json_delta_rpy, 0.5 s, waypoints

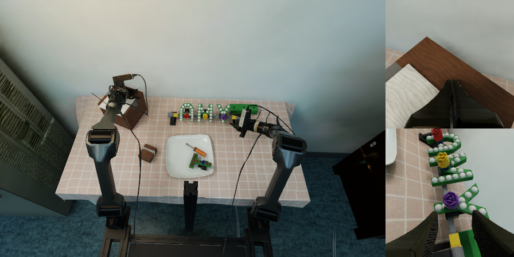R 459 -220 107, 57 72 -40, 71 -18 68, 42. L 581 349 161, 72 19 -67, 27 -96 1, 0. Camera -190 -1 1019, 54 -1 -84, 1 -100 2

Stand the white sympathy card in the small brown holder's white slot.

{"right": {"position": {"x": -0.3, "y": -0.3, "z": 0.1}, "rotation": {"roll": 0.5, "pitch": 0.4, "yaw": -0.1}}, "left": {"position": {"x": -15.1, "y": 16.2, "z": -3.6}, "rotation": {"roll": 0.2, "pitch": 1.9, "yaw": 1.8}}}
